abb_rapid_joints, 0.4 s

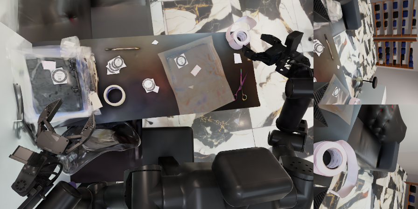R joints -25 -31 -2 -119 -11 75 41, 579 -260 84, 70 42 -58, 51 -86 -1, 103. L joints 16 31 94 -148 42 83 -75, 266 434 278, 88 -39 -28, -40 -92 3, 103. Camera 216 247 866, 8 -9 -99, 0 -100 9
T_ROB_R: MoveAbsJ [-24.7,-31.0,-2.5,-118.6,-11.1,75.3,41.0], vmax, fine, tool0;
T_ROB_R: g_MoveTo 103.0;
T_ROB_L: MoveAbsJ [15.9,31.1,94.1,-147.7,41.5,82.6,-74.9], vmax, fine, tool0;
T_ROB_L: g_MoveTo 103.0;

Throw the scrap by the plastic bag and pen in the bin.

T_ROB_R: MoveAbsJ [-24.0,-33.0,-5.2,-122.6,-12.2,78.9,42.6], vmax, fine, tool0;
